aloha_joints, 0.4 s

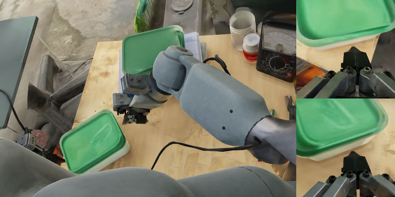R joints -31 53 -32 92 4 -11 -57, 340 39 46, -14 67 -73, 95 29 9, 0. L joints -8 -5 100 -113 -42 -1 22, 216 210 45, 12 -64 -76, -92 -35 15, 0. Camera 12 -348 830, 43 35 -83, 16 -94 -31
[-0.143, -0.082, 1.739, -1.964, -0.729, -0.020, 0.376, 0.00, -0.536, 0.927, -0.560, 1.606, 0.070, -0.188, -0.995, 0.00]

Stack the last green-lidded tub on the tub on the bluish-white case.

[-0.149, -0.131, 1.729, -1.974, -0.764, 0.021, 0.346, 0.00, -0.562, 0.944, -0.576, 1.653, 0.049, -0.241, -0.963, 0.00]
